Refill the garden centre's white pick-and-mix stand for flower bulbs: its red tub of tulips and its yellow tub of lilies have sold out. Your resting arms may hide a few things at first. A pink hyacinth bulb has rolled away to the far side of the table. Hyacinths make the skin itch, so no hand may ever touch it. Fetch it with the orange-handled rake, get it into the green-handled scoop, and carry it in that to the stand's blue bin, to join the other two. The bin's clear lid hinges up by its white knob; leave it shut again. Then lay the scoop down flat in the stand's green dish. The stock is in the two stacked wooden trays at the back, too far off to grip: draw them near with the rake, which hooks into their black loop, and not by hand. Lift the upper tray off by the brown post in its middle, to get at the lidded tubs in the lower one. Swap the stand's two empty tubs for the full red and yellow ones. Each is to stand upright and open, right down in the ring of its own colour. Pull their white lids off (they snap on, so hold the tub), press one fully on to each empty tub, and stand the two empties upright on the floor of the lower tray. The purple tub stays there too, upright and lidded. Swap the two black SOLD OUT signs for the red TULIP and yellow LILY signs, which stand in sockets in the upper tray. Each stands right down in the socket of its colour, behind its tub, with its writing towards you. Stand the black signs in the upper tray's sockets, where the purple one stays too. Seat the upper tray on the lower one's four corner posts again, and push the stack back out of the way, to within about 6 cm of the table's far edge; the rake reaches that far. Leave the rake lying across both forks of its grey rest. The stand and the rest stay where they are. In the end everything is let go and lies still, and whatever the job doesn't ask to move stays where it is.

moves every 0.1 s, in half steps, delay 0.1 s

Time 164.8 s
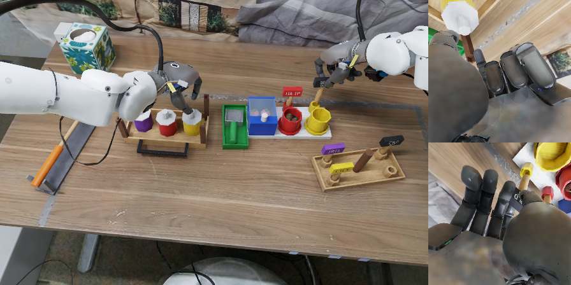C558 R571665401459591500500500600011e599572285 L482671385497599510516491598031e413565300

R561444431502494500491e595460432
R576458414500494502491
R575466408500494502491
R577474406500492502491
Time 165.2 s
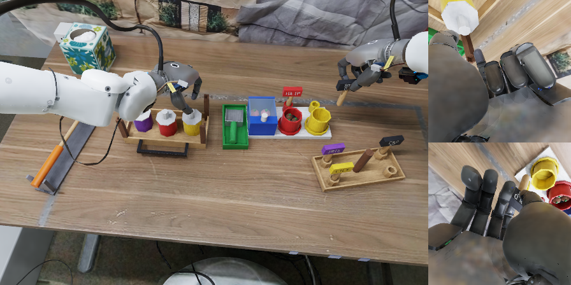C558 R585655385459591498495500600011e616564270 L482671385497599510516491598031e413565300

R579478405500492502491
R579476405500494502491
R579476405500494502491
R577484408500494502491
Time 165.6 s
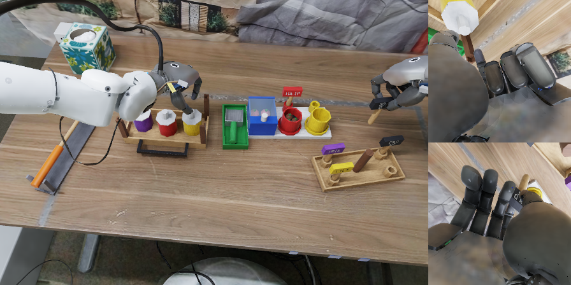C558 R598652369459591495489500599011e627562255 L482671385497599510516491598031e413565300

R577490410500496500491
R565518425500496500491
R548540441
R530574461
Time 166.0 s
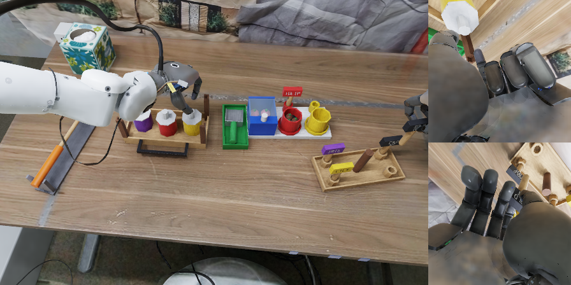C558 R611652353460592494485500599011e632564240 L482671385497599510516491598031e413565300

R521598474498500502491
R510592483
R507574487
R503544494
